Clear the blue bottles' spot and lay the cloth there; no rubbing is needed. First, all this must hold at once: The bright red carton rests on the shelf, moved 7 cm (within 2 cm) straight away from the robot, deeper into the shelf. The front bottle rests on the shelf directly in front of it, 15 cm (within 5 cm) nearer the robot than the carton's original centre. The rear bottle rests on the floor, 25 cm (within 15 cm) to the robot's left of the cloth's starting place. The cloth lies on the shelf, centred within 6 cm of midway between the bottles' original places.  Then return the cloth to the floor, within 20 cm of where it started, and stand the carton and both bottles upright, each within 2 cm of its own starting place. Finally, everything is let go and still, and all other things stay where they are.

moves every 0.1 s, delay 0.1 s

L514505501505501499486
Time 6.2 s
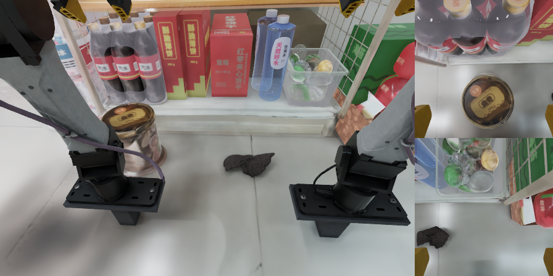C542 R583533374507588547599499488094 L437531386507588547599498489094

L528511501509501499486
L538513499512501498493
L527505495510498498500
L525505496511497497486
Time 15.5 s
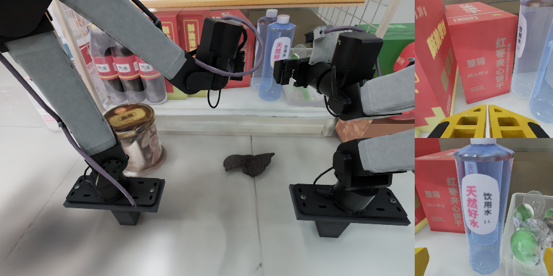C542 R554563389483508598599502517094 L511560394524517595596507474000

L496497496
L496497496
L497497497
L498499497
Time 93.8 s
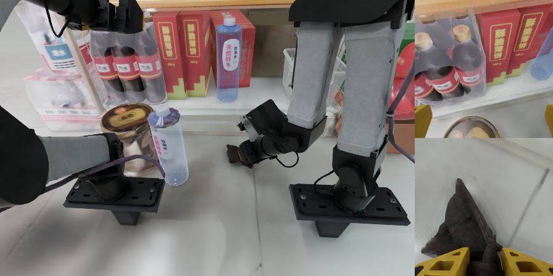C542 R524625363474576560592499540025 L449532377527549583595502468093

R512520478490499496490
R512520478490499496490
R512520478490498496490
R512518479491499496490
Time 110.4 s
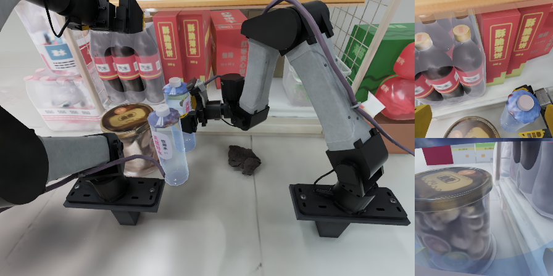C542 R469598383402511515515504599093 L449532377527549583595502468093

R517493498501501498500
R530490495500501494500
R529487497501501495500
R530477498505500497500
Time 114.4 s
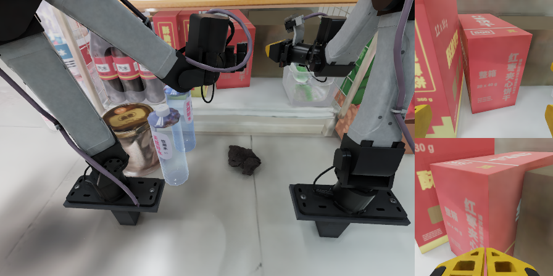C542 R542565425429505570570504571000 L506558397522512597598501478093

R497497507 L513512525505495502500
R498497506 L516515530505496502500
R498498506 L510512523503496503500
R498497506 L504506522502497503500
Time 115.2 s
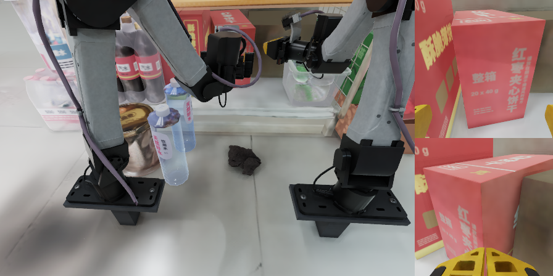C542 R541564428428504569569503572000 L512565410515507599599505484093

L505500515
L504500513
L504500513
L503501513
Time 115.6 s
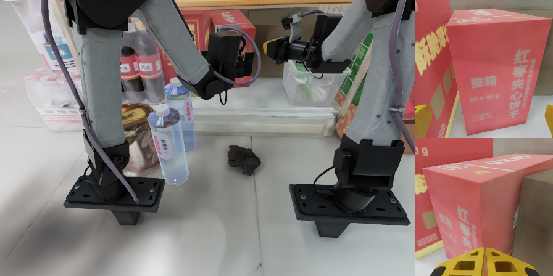C542 R541564428428504569570503572000 L512566414516507598599505484093

L503501513
L503500510
L503499507
L502499505
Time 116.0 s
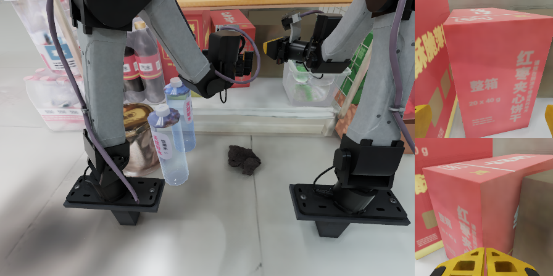C542 R541564428428504569570503572000 L513566416516507598599505484093

L502499504
L502499504
L501500503
L500500502
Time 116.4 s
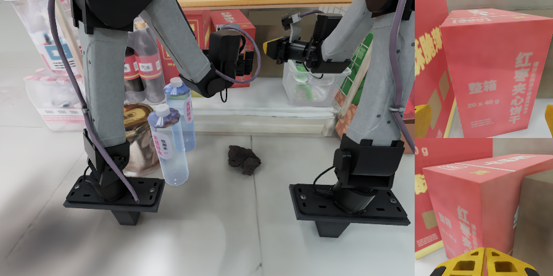C542 R541564428428504569570503572000 L513566417516507598598505483093

hold
hold
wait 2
R497500513500497500500 L501508511
R494500525500495500500 L502515521499501499500
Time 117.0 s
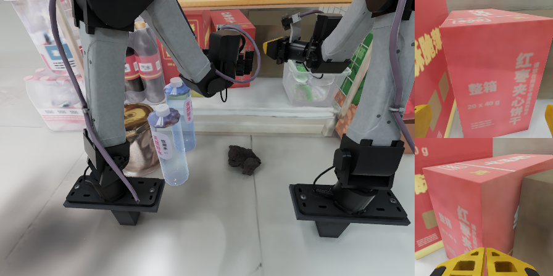C542 R541564429428504569570503572000 L513566417516506598599505483093

R491500532500493500500 L502518526
R488500531501492500500 L503514524
R490499517501493500500 L504505515
R487500513501494500500 L502501514
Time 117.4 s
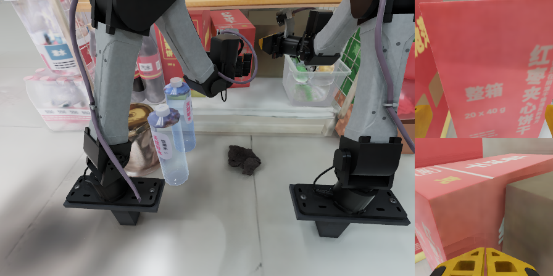C542 R539565440426505567567504574000 L513571426516508598598505483093

R486500512501496500500 L502500515
R487500511501496500500 L501500513
R492502504 L501502512
R498501501 L500504512
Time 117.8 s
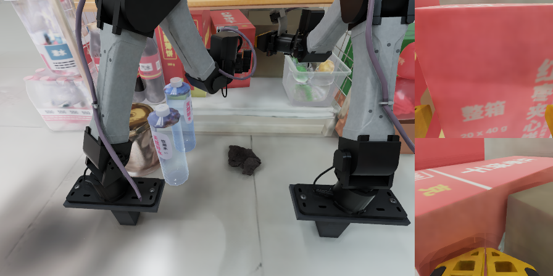C542 R535565445424504564564503576000 L514571430517506598598503483093

L500504513
L500505509
L499504504
R500502499 L499504501
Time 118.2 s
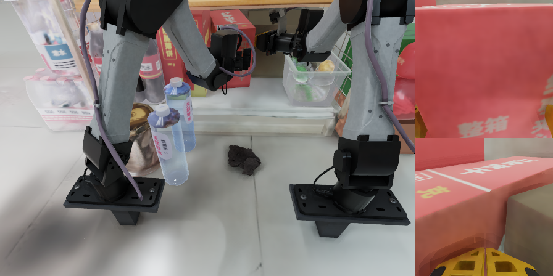C542 R535564445423504564564503576000 L514571434518506598598503482093

R497501498 L502504500499501501500
R494501497 L505503499
R492500496500498500500 L507503499499502501500
R490500495500497500500 L509503499
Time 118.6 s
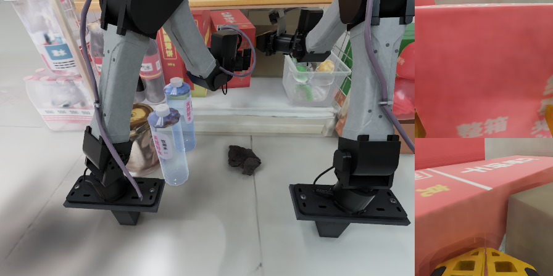C542 R534565445423504564564503577000 L515571434518506598598503482093

R490500495 L512502498499503501500
R492500496 L511502498499503501500
R492500496 L509502499
R492500496 L508502499
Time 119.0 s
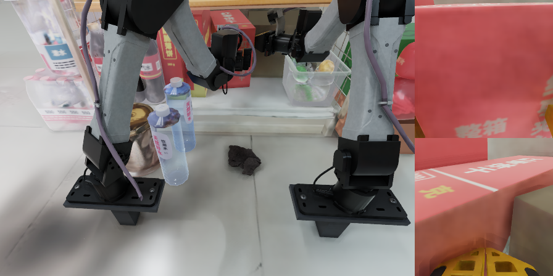C542 R533565445423504563564503577000 L515571434518506598598503482093

R492500496 L508502499
R492500496 L508502498
R493500496 L508502498
R493500496 L508502498
R493500496 L507502498
R493501495 L507502498
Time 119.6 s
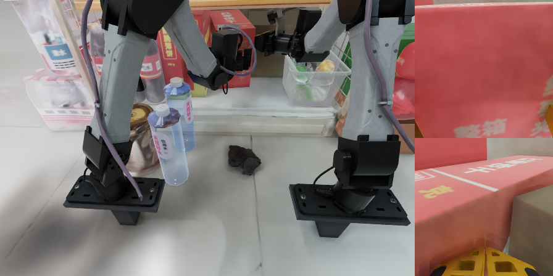C542 R533565445423504564564503577000 L515571435518507598598504482093

R493501495 L507502498
R494501495499497500500 L506502497
R494501495499497500500 L506502497
R494501495499497501500 L506502497
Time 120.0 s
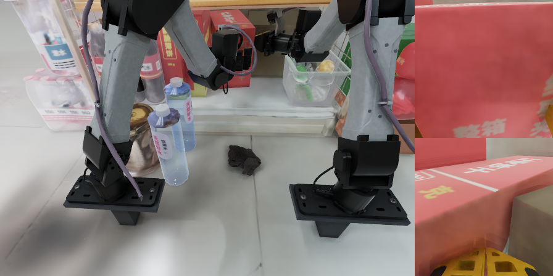C542 R533565445423504564564503576000 L515571435518507598598504482093

R495500495499497501500 L506502497
R495501495499497500500 L506502497
R495501495 L506502497
R495501495 L505502498
R495500495 L505502498
R495501496 L505501498
R495501496 L505501498
R495500496 L504501498
R495500496 L504501498
R495500496 L504501498
R496500496 L504501498
R495500495 L504501498
R496500496 L504501498
R496500496 L504501498
R496500496 L504501498
R496500496 L504501498
R489492492503495500500 L514490496503505497500
R482483489506492501500 L525478494506508494500
R483484488506492501500 L524479494505508494500
R484485488505492500500 L523480493505508494500
R485486479504491500500 L523480484505508494500
R486486470504491500500 L523481475504508495500
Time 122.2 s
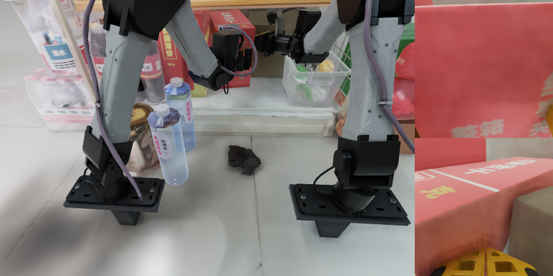C542 R533565445424503565565502576000 L516571435517506598598504483094

R486486463504491500500 L523482467504508495500
R486486459504489500500 L522482461503509495500
R485485460505489500500 L522482458503510495500
R486485460505489500500 L522482457503510495500
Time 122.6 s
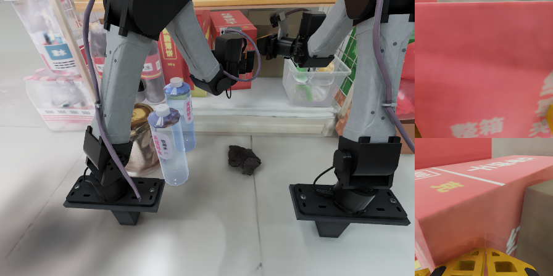C542 R534565437425504566567503575000 L516571429515505599599503485094

R486485460505489500500 L521481458502511496500
R487485460505489500500 L521481458502511496500
R488487470504490500500 L518484468502510497500
R489489480503491500500 L516487478501509497500
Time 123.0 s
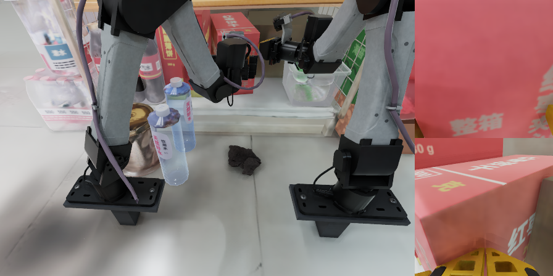C542 R535565428425504566566504575000 L517572420514506599599503486094

R492491489502492500500 L512490486501508498500
R495493492502494500500 L508493488500506499500
R500495494501496500500 L501495489499504500500
R505496496500498500500 L495498490499502501500
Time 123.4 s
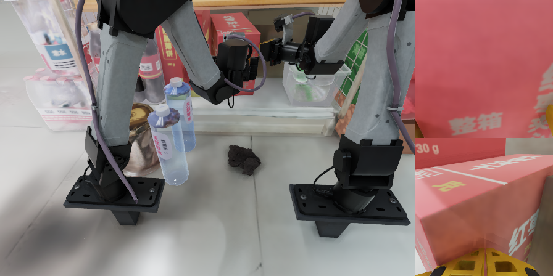C542 R535565427425504566566504575000 L517572419514506599599504486094

R508496496 L493497490
R511496497 L491497490
R510496497 L492493477
R510496498 L492489463
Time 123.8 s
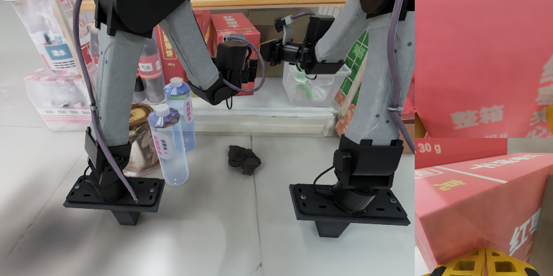C542 R535566426424505565565505576000 L516573417515508599599506484094

R510495499 L493486467
R511495501 L488477467500500497500
R513494504503503499500 L470472474499495497500
R516494507503505499500 L457468479499490496500
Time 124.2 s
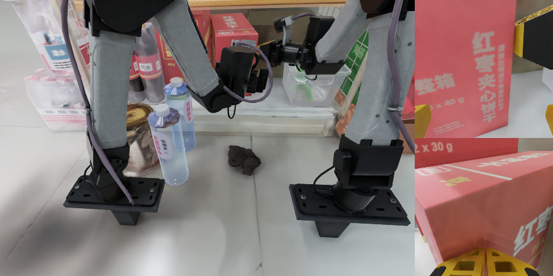C542 R533566424420505560560506579000 L523573403529513595595509470094

R516494507503505499500 L455466485500489494500
R515494507502505499500 L457473488500489495500
R513494507502505499500 L457478493500488496500
R512494507502505499500 L460481496500488496500
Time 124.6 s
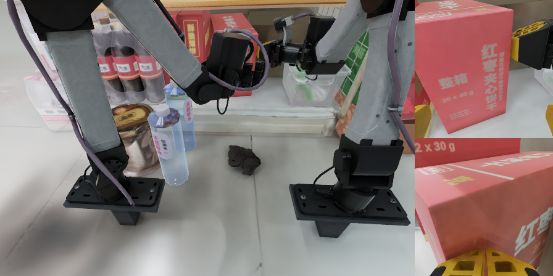C542 R533566424420505560560506580000 L519566396532516593594507467094

R510495507502505500500 L462483498501488496500
R506496506501504500500 L464485500501488496500
R504497505501503500500 L464487501501488497500
R503497505 L465488501501488498500
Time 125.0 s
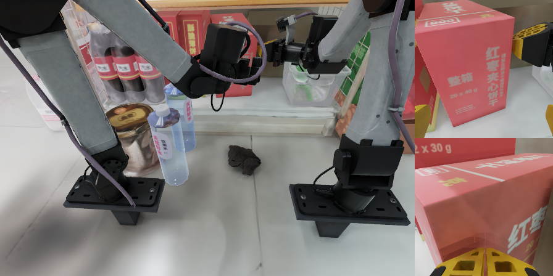C542 R535565424421505561561505579000 L516563393533519593594506466094

R502497504 L465488501502488497500
R502497503 L465488501502488497500
R501497502 L466491503502488498500
R500497502 L468492505502488498500
